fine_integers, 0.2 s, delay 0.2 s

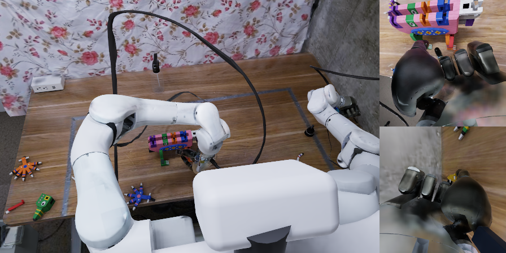R 530 -666 39, -43 -31 -85, -58 82 -1, 18, tips 3 -157 237, 3 -185 238, 9 -149 145, 31 -152 139, 49 -153 126. L 447 60 103, 72 56 -41, -9 -51 -85, 20, tips -31 156 224, -30 186 222, -17 158 128, 3 162 122, 21 171 111. Camera -174 120 1060, 61 -9 -78, -15 -99 0
53008,-66560,3907,7856,-24773,2381,1825,273,-15718,23658,333,-18472,23794,909,-14944,14484,3066,-15226,13857,4941,-15283,12613,44671,6013,10263,-20116,5672,-7927,2019,-3104,15625,22419,-3042,18626,22188,-1696,15846,12774,318,16218,12194,2060,17114,11087

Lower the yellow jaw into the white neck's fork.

52979,-66514,4268,7842,-24777,2367,0,273,-15718,23658,333,-18471,23794,910,-14944,14484,3065,-15226,13857,4941,-15283,12613,44677,5927,10340,-20301,5678,-7914,2188,-3105,15636,22416,-3042,18626,22188,-1696,15846,12774,322,16212,12201,2059,17114,11087
